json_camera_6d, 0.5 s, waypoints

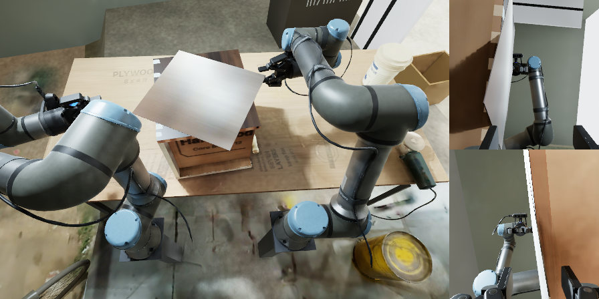R 136 -282 902, -96 24 -12, 3 55 84, 50. L -377 -133 752, 93 -33 18, -4 -55 -83, 74. Camera 1014, 0 -48 -88
{"right": {"position": [0.136, -0.282, 0.902], "rotation": [-0.269, -0.800, 0.536, 0.032, 0.549, 0.835], "gripper": 0.050}, "left": {"position": [-0.377, -0.133, 0.752], "rotation": [-0.375, -0.764, 0.525, -0.038, -0.553, -0.832], "gripper": 0.074}}

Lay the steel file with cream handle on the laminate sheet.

{"right": {"position": [0.155, -0.293, 0.894], "rotation": [-0.203, -0.750, 0.630, 0.102, 0.624, 0.775], "gripper": 0.074}, "left": {"position": [-0.376, -0.133, 0.752], "rotation": [-0.374, -0.769, 0.518, -0.036, -0.546, -0.837], "gripper": 0.074}}
